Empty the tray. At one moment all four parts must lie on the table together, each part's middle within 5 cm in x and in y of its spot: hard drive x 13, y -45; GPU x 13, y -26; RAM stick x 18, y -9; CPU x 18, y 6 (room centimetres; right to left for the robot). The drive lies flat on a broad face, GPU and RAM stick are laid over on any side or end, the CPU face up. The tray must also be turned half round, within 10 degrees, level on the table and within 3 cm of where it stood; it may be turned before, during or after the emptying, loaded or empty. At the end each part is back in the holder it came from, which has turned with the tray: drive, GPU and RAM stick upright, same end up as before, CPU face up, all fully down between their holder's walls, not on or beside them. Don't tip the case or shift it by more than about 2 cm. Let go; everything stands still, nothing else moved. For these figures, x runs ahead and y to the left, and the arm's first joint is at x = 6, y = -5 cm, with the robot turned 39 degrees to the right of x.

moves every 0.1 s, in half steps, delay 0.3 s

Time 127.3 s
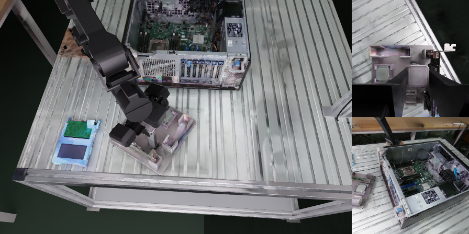C563 R480656317529594482450499413025

R511500526498454501490
R511502526500458500490
R509500520499466498490
R504498516499474498490
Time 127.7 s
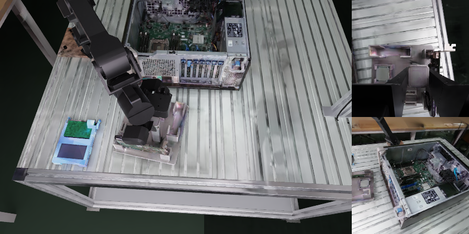C563 R482657322534594494482500402025

R502498508499488498490
R502496504
hold
R502494499
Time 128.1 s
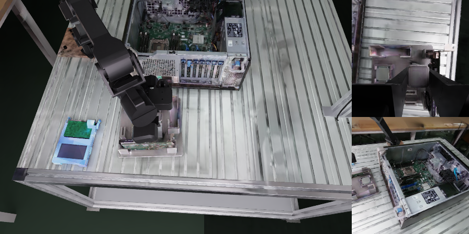C563 R483657325534594501504500400025

R502494499
R504494500
hold
R502502499
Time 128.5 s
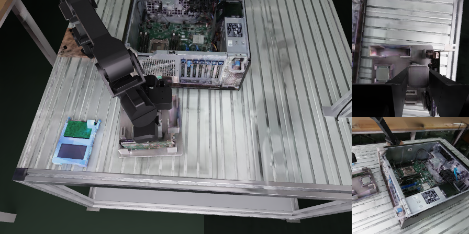C563 R483657325534594501504500400025

R501508502
R500508500
R499506498
R499506498
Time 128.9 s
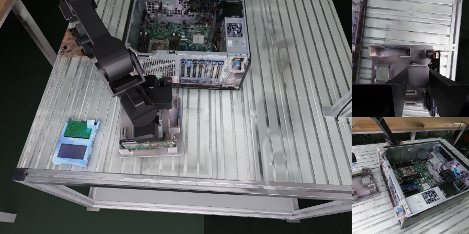C563 R484657325535594501504500400025

R500510500
R500508500
R499508498
R500508500
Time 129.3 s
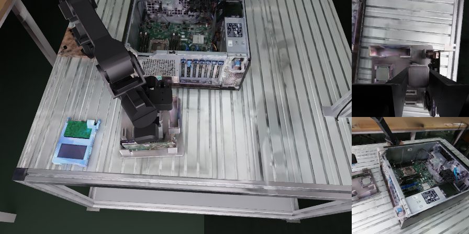C563 R484659325535594501505500400025

R500512500
R500512500
R500516500
R500514500
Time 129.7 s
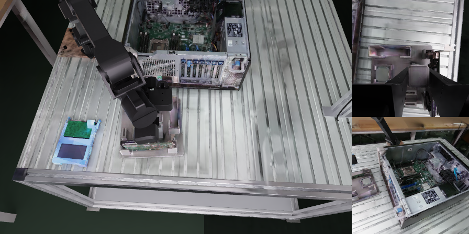C563 R484660325536593501504499400025

R500500500500500500490
R500500500
R500504500
R498506501
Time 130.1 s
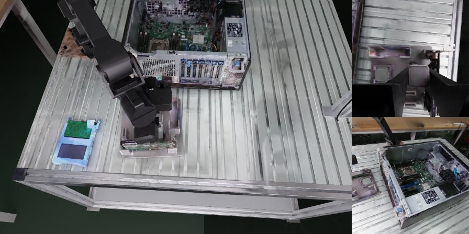C563 R484660325536593500504499400025

R500506500501500502532
R499506498501500502532
R500502500500500500529
R498504501500500500508
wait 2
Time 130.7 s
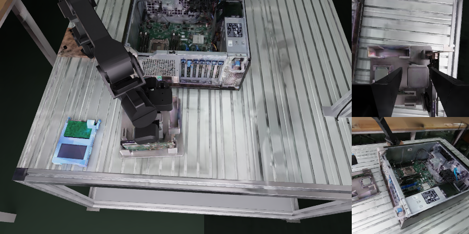C563 R484660325536593500504498400053

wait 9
R494484501
R487468500503500501500
R479452500503504501500
R477444499503508501500
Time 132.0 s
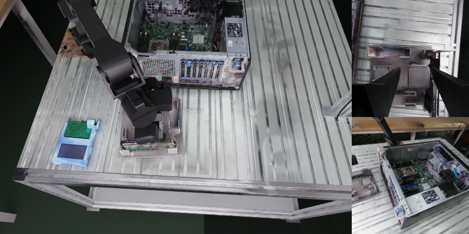C563 R484660325536593500504498400054

R461460496512540505500
R447470490521572505500
R442494488529592507505
R446510492531596508505
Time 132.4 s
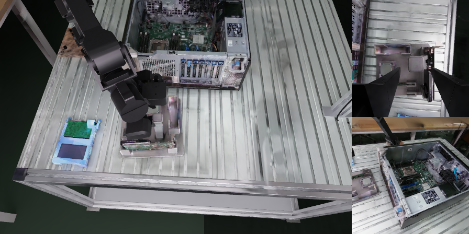C563 R479651325535594500498501400054

R451522497531596508508
R450526495530598509505
R449528493527598508509
R452526494526598507505
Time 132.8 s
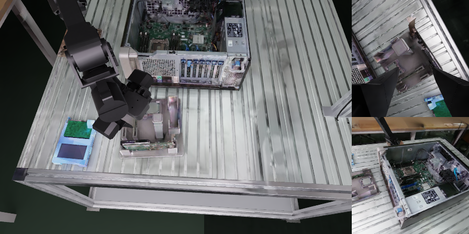C563 R468650324529596498440516422059

R449526493524598508509
R452528494523598508505
R450530495520600508509
R452528494518600509505
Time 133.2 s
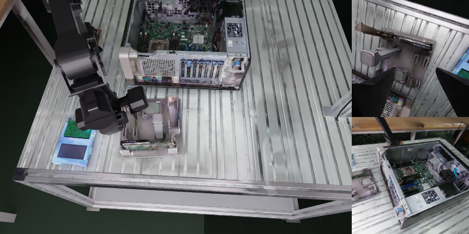C563 R458655323521598499404520481070

R452530494516600509508
R451532492515600510500
R452534494512600510500
R450536495510600511500
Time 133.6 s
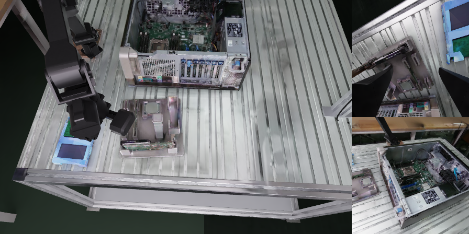C563 R449661322514599500414512550080

R450540495507600510500
R452540496506596511500
R466548495502568508500
R480558497501540506500
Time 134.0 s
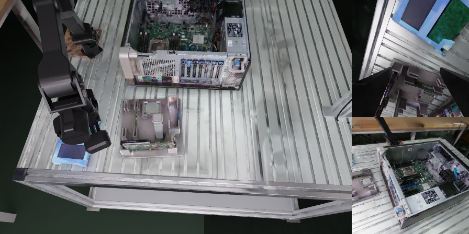C563 R440667321505600500466501594083

R492554497501516502500
R497544499
R502524499
R502510499
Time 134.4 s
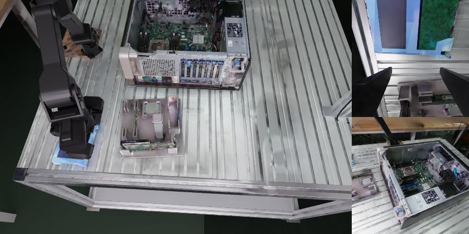C563 R434677320500600501508499600083

hold
hold
hold
R501512502
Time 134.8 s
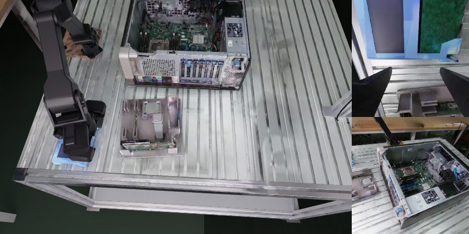C563 R433682320500600501510499600083

R497524504
R497530504
R499520503
R488512502
R477510503500498500500
R475508504
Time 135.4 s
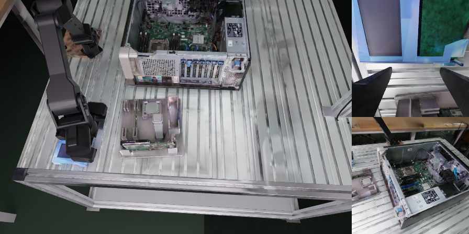C563 R433686321500600501509499600083

R478502505498494501500
R474502507498490501500
R468502508501490502500
R468502508501490502500
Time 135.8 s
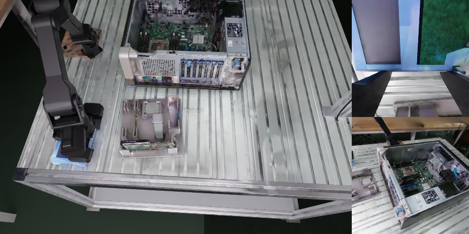C563 R430687321500600501508499600083

R480500504500494500500
R478500505500494500500
R475498504500492500500
R469502505500490500500
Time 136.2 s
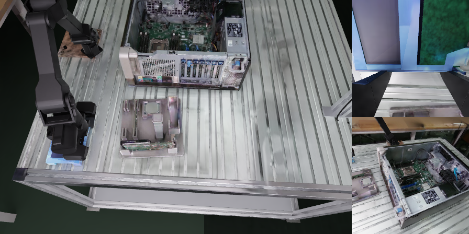C563 R424688323500600501501499600083

R468500503500490500500
R480500504500492500500
R480500504501492502500
R475500504500492500500
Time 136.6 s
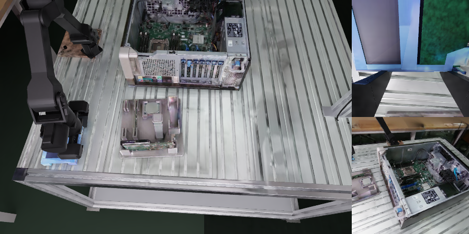C563 R419688324500600500495500600083

R468502503500490500500
R467500502501490502500
R479500502501494502500
R478498501500494500500
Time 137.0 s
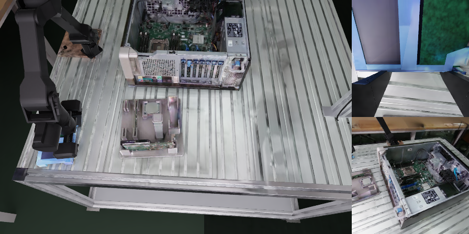C563 R415688324500600501489499599083

R474502502500492500500
R470500500500488500500
R470502500500490500500
R479500500500494500500
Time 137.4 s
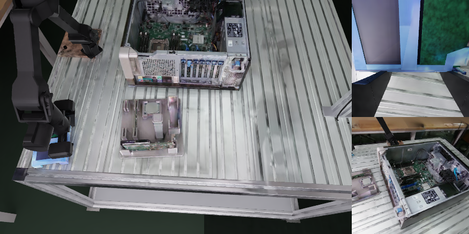C563 R410687324500600501484499599083

R479500500500494500500
R475500500500492500500
R470500498500490500500
R469500496500490500500
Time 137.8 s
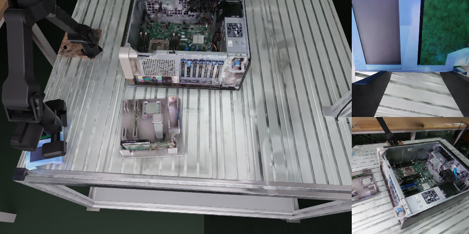C563 R405687324500600501478499598083

R476500497501494502500
R480500497498494501500
R480500497500492500500
R476498497500492500500
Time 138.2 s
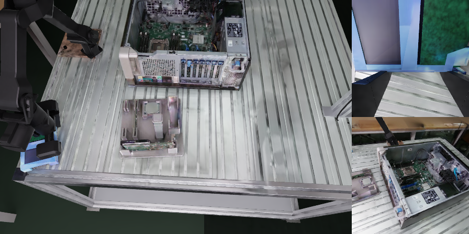C563 R399687324500600501472499596083

R478500498500492500500
R481500499500494500500
R485500497500494500500
R487502498
